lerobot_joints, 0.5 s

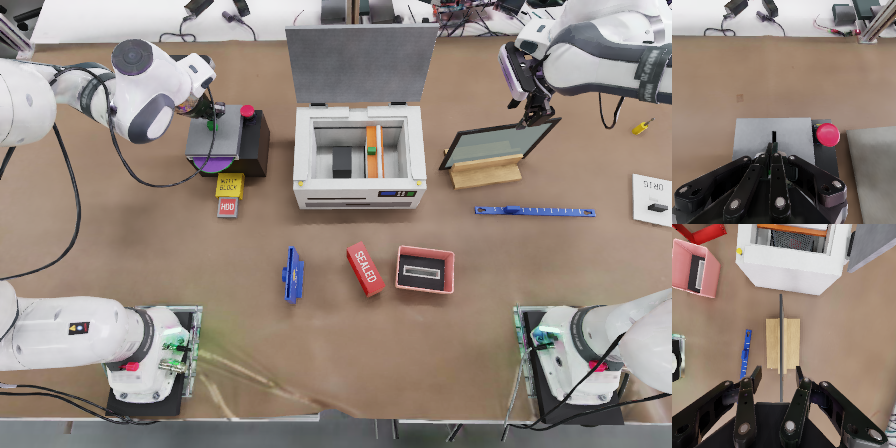R joints 30 -4 -13 -128 -2 124 -80, 490 -382 244, -3 -1 -100, 99 14 -3, 55. L joints 5 8 -17 -137 20 165 -30, 563 387 157, 35 -1 -94, -3 -100 0, 1. Camera -14 35 938, 32 2 -95, 0 -100 -2
{"right_j1.pos": 29.9, "right_j2.pos": -3.8, "right_j3.pos": -13.1, "right_j4.pos": -127.8, "right_j5.pos": -2.2, "right_j6.pos": 123.9, "right_j7.pos": -80.2, "right_grip.pos": 64, "left_j1.pos": 4.6, "left_j2.pos": 8.1, "left_j3.pos": -16.9, "left_j4.pos": -137.5, "left_j5.pos": 20.3, "left_j6.pos": 164.6, "left_j7.pos": -30.4, "left_grip.pos": 1}

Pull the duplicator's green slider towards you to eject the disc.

{"right_j1.pos": 29.9, "right_j2.pos": -3.8, "right_j3.pos": -13.1, "right_j4.pos": -127.8, "right_j5.pos": -2.2, "right_j6.pos": 123.9, "right_j7.pos": -80.2, "right_grip.pos": 65, "left_j1.pos": 4.8, "left_j2.pos": 6.4, "left_j3.pos": -17.5, "left_j4.pos": -138.8, "left_j5.pos": 18.6, "left_j6.pos": 163.8, "left_j7.pos": -29.6, "left_grip.pos": 0}
